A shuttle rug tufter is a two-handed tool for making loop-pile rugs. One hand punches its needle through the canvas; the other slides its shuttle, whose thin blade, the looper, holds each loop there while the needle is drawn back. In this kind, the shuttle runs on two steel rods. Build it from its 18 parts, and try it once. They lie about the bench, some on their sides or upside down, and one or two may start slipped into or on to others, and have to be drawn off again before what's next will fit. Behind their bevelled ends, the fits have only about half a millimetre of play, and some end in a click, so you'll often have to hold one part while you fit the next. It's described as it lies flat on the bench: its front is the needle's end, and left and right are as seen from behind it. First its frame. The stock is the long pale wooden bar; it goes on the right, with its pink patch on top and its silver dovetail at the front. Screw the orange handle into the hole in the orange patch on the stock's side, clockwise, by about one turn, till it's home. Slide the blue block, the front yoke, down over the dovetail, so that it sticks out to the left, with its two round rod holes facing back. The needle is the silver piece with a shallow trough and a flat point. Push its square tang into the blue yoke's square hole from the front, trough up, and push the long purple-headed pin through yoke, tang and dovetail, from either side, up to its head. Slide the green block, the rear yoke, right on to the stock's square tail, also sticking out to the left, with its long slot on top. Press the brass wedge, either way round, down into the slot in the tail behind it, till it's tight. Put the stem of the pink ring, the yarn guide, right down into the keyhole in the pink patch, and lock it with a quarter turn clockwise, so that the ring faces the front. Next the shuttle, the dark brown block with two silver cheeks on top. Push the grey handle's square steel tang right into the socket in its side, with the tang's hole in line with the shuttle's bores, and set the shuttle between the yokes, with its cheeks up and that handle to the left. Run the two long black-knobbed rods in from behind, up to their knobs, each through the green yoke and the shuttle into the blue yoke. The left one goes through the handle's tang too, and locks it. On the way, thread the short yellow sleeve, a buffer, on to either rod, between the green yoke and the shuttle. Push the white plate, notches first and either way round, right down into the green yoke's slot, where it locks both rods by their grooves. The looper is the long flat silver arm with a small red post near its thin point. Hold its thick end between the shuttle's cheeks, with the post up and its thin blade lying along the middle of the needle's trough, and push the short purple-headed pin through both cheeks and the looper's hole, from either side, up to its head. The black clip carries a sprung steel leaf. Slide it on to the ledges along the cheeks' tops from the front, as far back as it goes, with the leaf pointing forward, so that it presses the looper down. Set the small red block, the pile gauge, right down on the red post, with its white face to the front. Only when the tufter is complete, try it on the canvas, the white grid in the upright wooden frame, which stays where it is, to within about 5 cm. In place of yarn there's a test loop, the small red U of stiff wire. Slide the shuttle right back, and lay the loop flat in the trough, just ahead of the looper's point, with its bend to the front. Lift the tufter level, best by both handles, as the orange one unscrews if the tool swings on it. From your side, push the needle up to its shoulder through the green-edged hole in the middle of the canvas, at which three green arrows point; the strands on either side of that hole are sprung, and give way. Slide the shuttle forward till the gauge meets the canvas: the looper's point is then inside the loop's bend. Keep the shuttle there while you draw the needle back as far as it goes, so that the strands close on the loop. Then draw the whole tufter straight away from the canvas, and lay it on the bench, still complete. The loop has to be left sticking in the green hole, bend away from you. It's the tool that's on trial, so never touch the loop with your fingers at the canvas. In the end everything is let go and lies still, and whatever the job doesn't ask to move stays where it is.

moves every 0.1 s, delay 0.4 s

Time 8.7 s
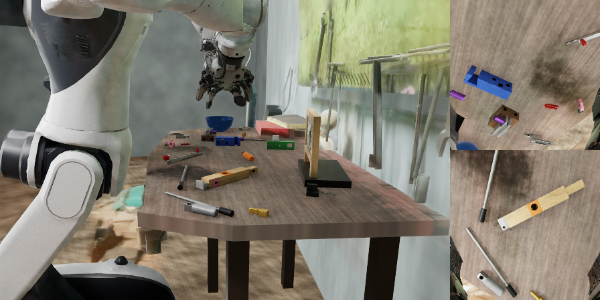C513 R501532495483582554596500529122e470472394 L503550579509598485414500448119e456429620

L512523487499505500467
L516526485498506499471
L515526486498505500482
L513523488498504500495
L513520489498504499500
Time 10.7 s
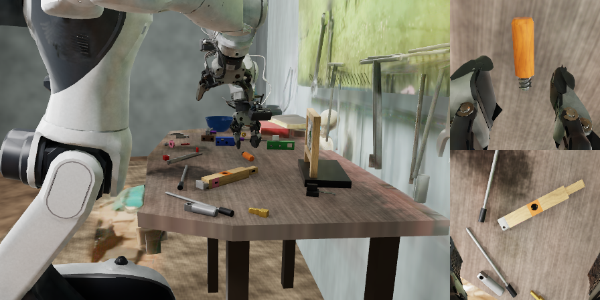C513 R501532495483582554596500529122e470472394 L521578563508597475405500468047e478452605

L500510499500500500493
L500508500
L501507500500499500493
L501508500500499500494
L500508500
L500507500
L500505500
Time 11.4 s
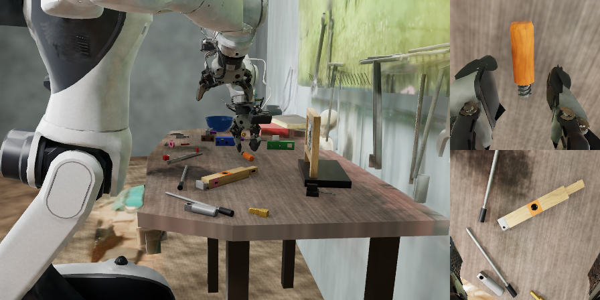C513 R501532495483582554596500529122e470472394 L521581563508597475405500468040e478454604

L500505500500500500494
L501506500500500500494
L500505500500500500495
L499503500500500500469
L500501500500500500470
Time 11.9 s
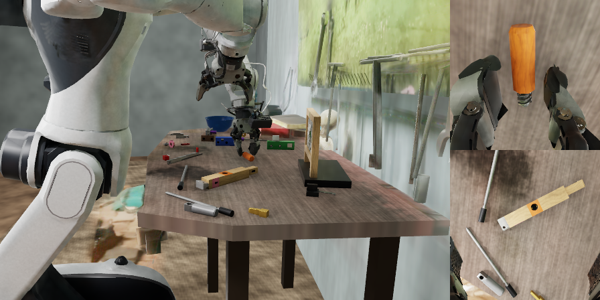C513 R501532495483582554596500529122e470472394 L521584562508597475406499467035e479457604

L500500501500499500481
L500500501500499500481
L500500500500500500481
hold
hold
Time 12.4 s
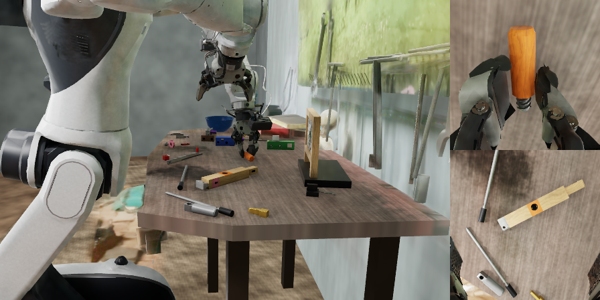C513 R501532495483582554596500529122e470472394 L521585562508596475406499467020e479458603

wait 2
R500500503502494495492 L500489500
R501500506503488490492 L500478500
R500499511505480483476 L495469487492502499490
R500498515507474478480 L487466473484504499490
R497498517509470476466 L481464467481506500490
R498499518510468474476 L481462465480506500490
R497500518510465471464 L481460464479506499490
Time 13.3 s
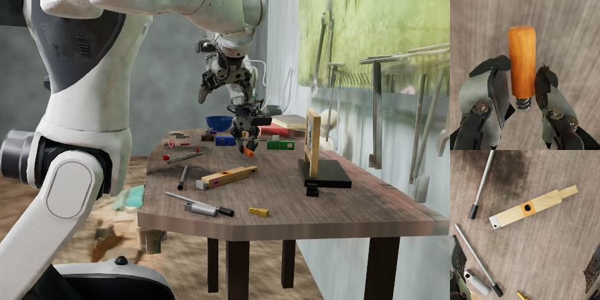C513 R501532496486583555591489541111e470473394 L520580561508596473405499468020e478455605

R496501519510461467476 L480460465479506499490
R496500521511457464473e507492504 L480461465479506500490
R494501521510453462484e509488506 L480461465479506500490
R493502518509453462490e511489507 L482465468481505500490
R494503516508456464500 L482469470482505500490
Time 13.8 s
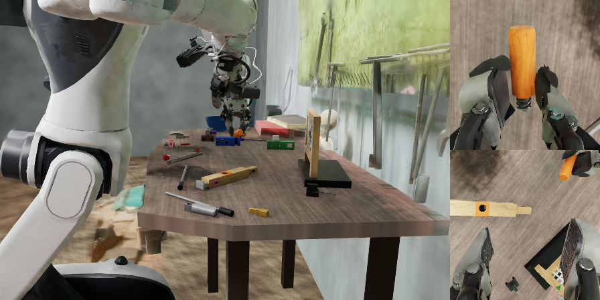C513 R503531504493579561550450570061e470476395 L510562544504581441402490480020e471449615

R498503512506467472500 L486476477486504500490
R500501512506475479500 L490482484490503500490
R500501509505482485500 L495491492495501500490
R500502506503487489500 L498497497
R500501503501493495500
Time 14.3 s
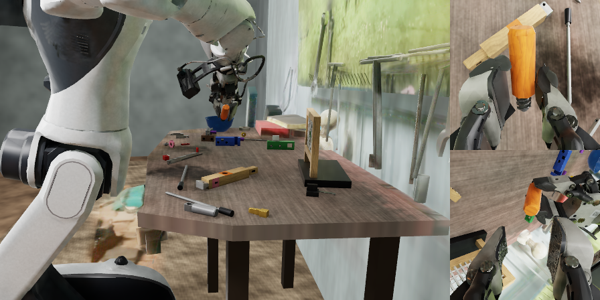C513 R501530514492571570463433564039e473474397 L501544528497557418401486494020e467450620

hold
hold
hold
hold
hold
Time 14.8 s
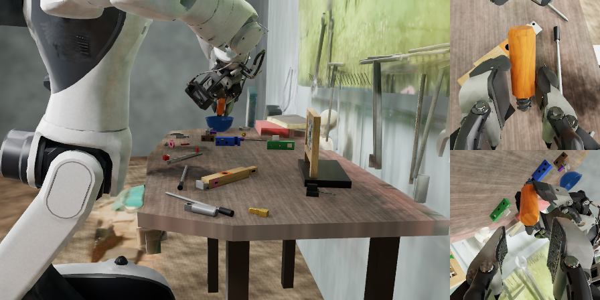C513 R501530517489568572435440547039e476474399 L499541525495551414401486497020e466451621

hold
R499504504
R498507508
R498509509
R498508508
R499507507
R499506506
R499504503
R499505503
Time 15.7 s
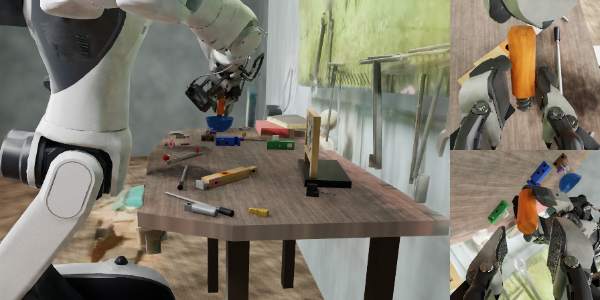C513 R501532520488568572435440546039e478474401 L499541525495551414401486497020e466451621

R499506504
R499506505
R500504503500501500489
R500502501500501499489
R500501500499500500493
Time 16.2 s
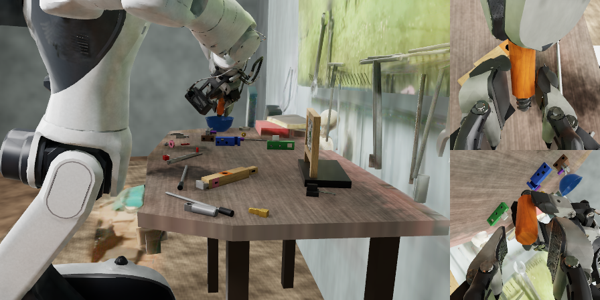C513 R500534522488568572435440546039e480475403 L499541525495551414401486497020e466451621

hold
hold
hold
hold
R500500500500500500472
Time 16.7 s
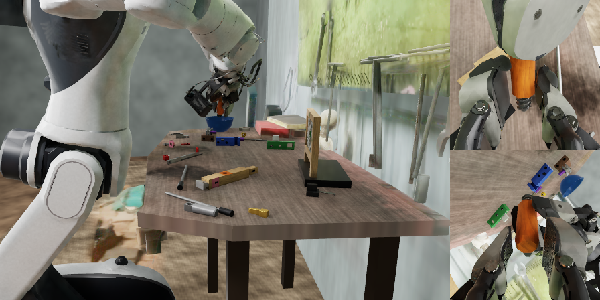C513 R500536523489569572435440547029e481476404 L499541525495551414401486497020e466451621

R500500500500500500472
R500500500500500500480
R500500500500500500480
R500500500501500500480
hold
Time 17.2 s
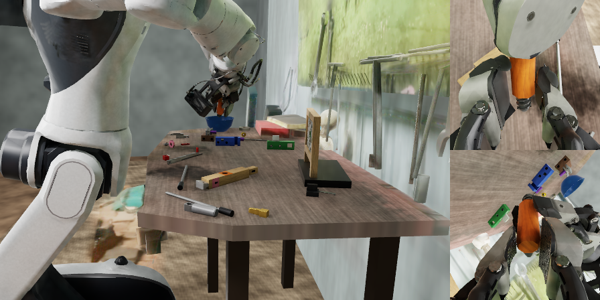C513 R500536523489569572435440547021e481476404 L499541525495551414401486497020e466451621

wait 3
L500500500500500500514
L500500500500500500514
L500500500500500500512
L500500500
L501491517
